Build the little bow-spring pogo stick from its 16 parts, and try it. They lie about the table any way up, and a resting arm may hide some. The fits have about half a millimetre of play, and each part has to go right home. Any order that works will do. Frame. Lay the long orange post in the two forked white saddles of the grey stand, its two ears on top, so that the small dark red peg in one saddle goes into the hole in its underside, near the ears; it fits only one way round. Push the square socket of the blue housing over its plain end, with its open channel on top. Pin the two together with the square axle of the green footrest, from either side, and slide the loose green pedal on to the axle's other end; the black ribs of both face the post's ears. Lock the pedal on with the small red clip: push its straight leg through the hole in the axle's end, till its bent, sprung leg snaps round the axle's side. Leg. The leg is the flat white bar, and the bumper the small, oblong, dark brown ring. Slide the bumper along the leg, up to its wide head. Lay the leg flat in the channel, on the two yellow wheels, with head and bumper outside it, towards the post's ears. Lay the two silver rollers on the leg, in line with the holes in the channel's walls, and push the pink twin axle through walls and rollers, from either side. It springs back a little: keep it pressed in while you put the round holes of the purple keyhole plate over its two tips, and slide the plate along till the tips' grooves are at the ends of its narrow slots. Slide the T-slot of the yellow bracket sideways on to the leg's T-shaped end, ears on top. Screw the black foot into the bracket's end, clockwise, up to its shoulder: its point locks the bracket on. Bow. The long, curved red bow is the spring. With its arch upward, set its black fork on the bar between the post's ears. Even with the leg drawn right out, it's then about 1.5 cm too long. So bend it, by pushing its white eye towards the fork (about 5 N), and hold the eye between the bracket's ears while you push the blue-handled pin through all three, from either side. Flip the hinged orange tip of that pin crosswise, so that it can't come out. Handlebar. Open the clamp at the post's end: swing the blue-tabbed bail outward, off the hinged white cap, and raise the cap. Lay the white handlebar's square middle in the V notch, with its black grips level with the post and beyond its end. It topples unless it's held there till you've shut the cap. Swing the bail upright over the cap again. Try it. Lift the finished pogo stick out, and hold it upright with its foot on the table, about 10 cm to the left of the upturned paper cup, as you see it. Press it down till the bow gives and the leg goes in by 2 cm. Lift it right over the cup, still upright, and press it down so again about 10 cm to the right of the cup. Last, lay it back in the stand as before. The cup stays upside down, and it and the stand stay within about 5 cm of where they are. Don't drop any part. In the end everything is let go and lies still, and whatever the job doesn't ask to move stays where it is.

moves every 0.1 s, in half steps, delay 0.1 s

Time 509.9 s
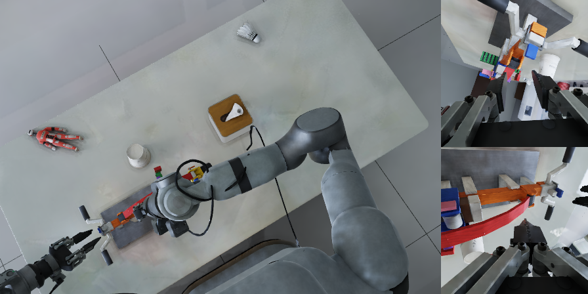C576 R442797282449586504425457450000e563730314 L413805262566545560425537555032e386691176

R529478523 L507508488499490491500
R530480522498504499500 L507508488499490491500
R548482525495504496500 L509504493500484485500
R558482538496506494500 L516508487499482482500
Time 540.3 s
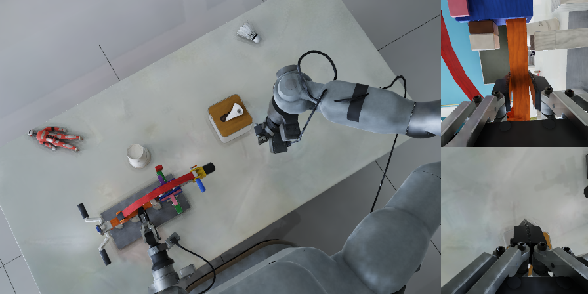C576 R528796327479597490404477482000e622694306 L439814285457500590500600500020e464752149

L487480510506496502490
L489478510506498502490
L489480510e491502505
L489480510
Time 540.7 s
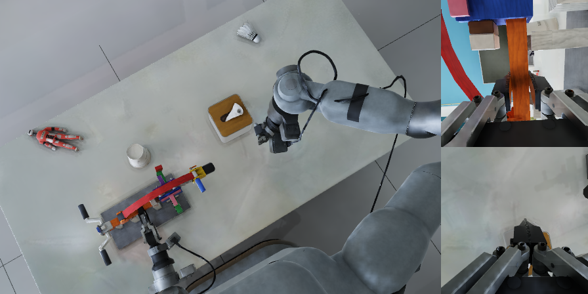C576 R528796327479597490404477482000e622694306 L439814285457500590500600500020e464752150

L492478509
L492478509
L492478509
L492478509
L492478509
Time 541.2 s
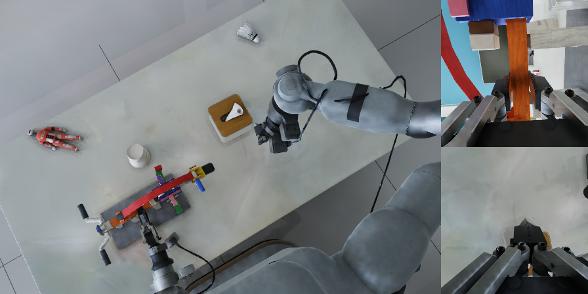C576 R528796327479597490404477482000e622694306 L439814285457499590500600500020e463752150

L492484508
L494490504
L497494503
L497494503
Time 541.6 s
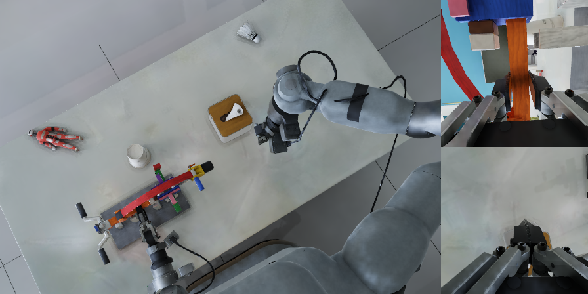C576 R528796327479597490404477482000e622694306 L438812286457498590499600502020e463752150

L497496503
L497496501
L497496501
L497496501
L497496501
L497496501
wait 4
L499506497
L500510496498500499490
L500514496
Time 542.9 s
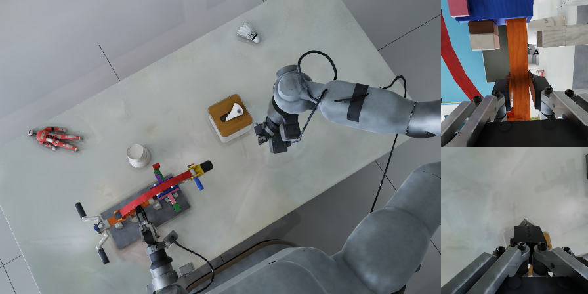C576 R528796327479597490404477482000e622694306 L438812286457498590499600502020e463752150

L502514496
L502516496
L502516501
L499512502e488504508
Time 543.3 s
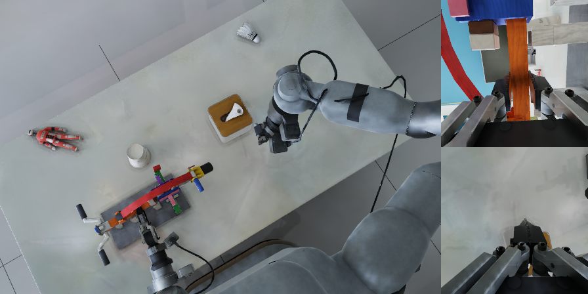C576 R528796327479597490404477482000e622694306 L438815285457498590499600501020e463753151

L502512501e486504507
L504514502
L504514500
L504512502
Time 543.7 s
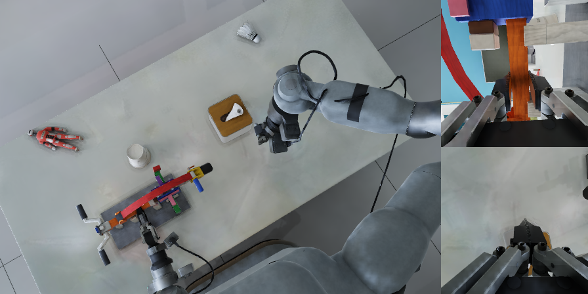C576 R528796327479597490404477482000e622694306 L438816285457497590498600502020e462753152

L502512501
L502510501
L504510502
L502510501
L502510501
L502510501
L502510501
L502510501
L502510501
L502510501
L502510501
L502510501
L504504500
L504498500
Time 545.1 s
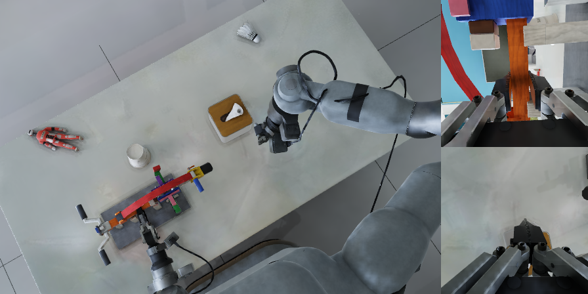C576 R528796327479597490404477482000e622694306 L438816285456497590498600502020e462753152

L504498500
L503500499
L503502499
L503506499
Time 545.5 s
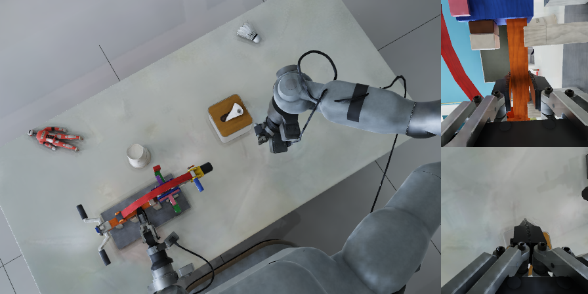C576 R528796327479597490404477482000e622694306 L438816286456498590499600501020e462753152

L503510499
L502510501
L502510501e489502506
L504510502e488500503
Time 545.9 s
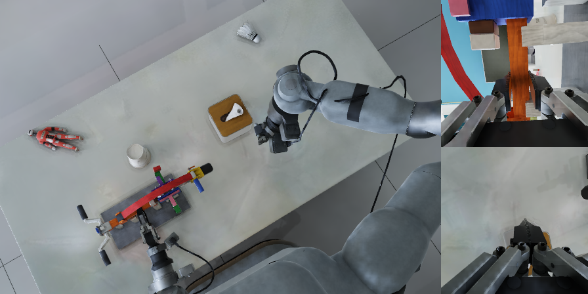C576 R528796327479597490404477482000e622694306 L438816285456497590499600503020e462753152

L504510502
L502508501
L502508501
L502508501
L502508501
L502508501
L502508501
L502508501
L502508501
L502508501
L502508501
L502508501498504499490
L504506502
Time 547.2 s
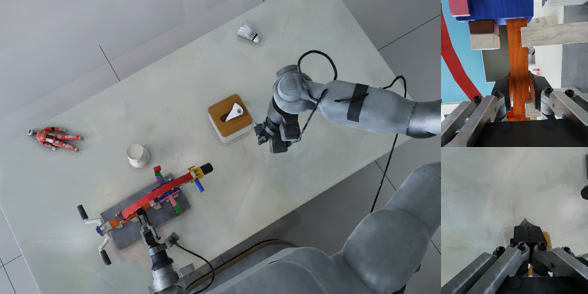C576 R528796327479597490404477482000e622694306 L438816285457497590498600503020e460753153

L504504502
L504502502
L504504502
L504506502
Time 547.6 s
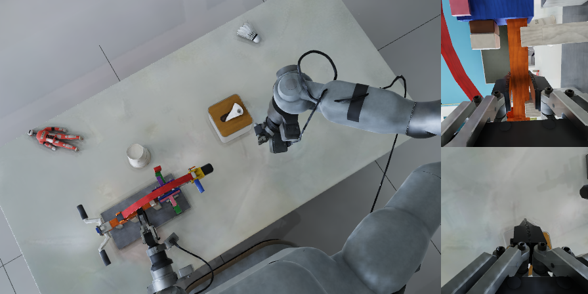C576 R528796327479597490404477482000e622694306 L438816285458498591498600502020e460753153

L504510502
L504512502
L504510502
L504510502e491498501
